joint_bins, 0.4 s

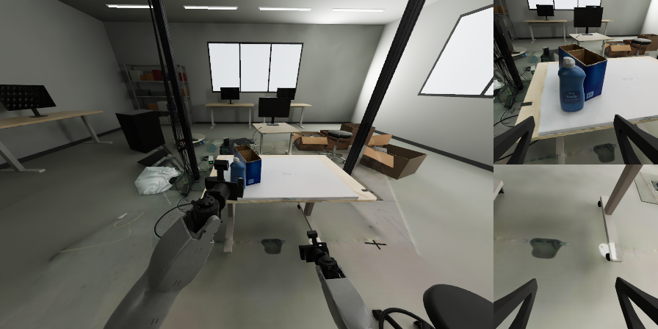R joints 7 -8 0 98 1 -39 0, 593 -279 -226, 80 -7 -60, 2 -99 15, 89. L joints 19 27 -21 -131 52 49 -44, 594 129 205, 97 -15 -18, -15 -99 0, 89. Torso joints -625. Base. Camera 148 60 517, 88 0 -48, 0 -100 0

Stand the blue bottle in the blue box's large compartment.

128 128 128 128 128 128 128 252 128 128 128 128 128 128 128 252 128 143 128 128
